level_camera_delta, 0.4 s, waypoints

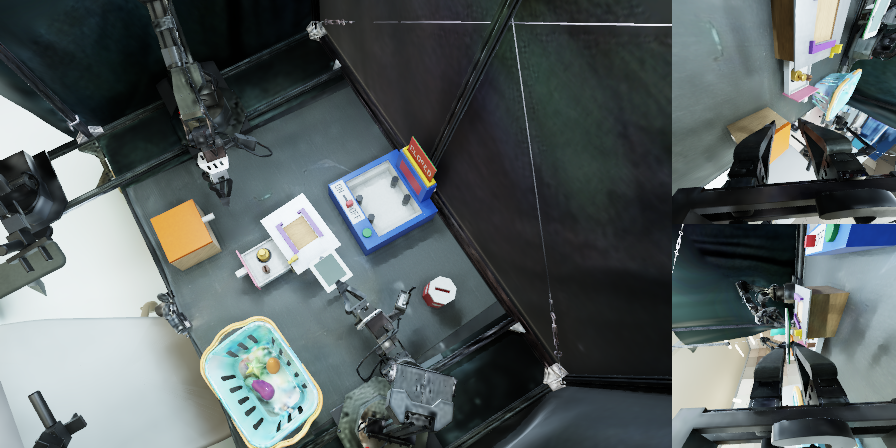R 12 1048 182, -58 3 82, 1 100 -4, 5. L -270 1045 389, 22 75 -62, 42 -65 -63, 33. Camera 1193, 0 95 30, 100 0 0

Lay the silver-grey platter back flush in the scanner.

R500500500500500500495 L583522524454485461501
